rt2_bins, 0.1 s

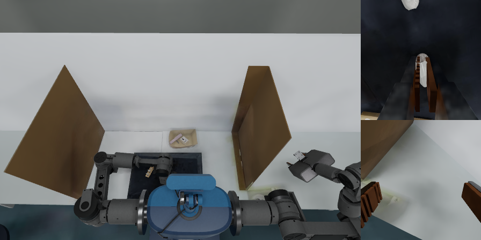R 218 -486 377, 58 -1 -81, 50 -79 37, 68. L 250 113 34, 0 1 -100, -98 19 0, 5. Camera -152 32 1233, 56 0 -83, 1 -100 0

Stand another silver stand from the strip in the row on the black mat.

0 128 128 128 128 128 128 0 128 128 126 128 128 128 255
